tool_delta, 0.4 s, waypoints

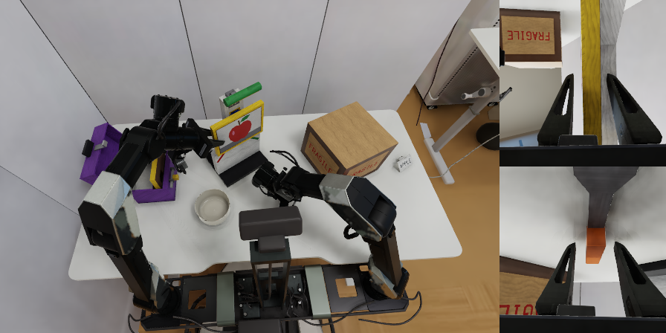R 103 809 392, 9 88 46, -98 0 19, 41. L -104 599 457, 64 61 46, -58 -1 82, 36. Camera 829, -2 86 52, 100 2 0

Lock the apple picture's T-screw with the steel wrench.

R501499503500501500496 L509487447506501522507
